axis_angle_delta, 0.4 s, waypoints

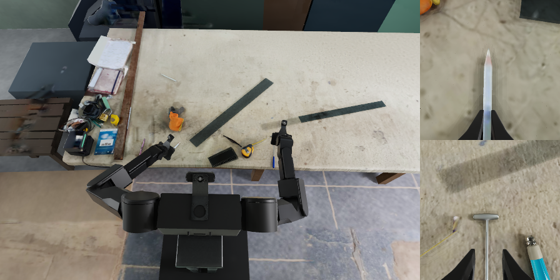R 515 -411 95, 63 -7 -77, -12 -99 -1, 23. L 468 195 14, 53 -39 -75, -60 -80 0, 6. Camera -190 -35 1278, 50 1 -87, 2 -100 0

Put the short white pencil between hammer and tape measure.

right position: 0.0 0.0 0.0; rotation: 0.59 -0.24 -0.77 0.1; gripper: 2.4
left position: -0.2 -0.2 1.9; rotation: 0.47 0.82 -0.32 0.6; gripper: 0.1
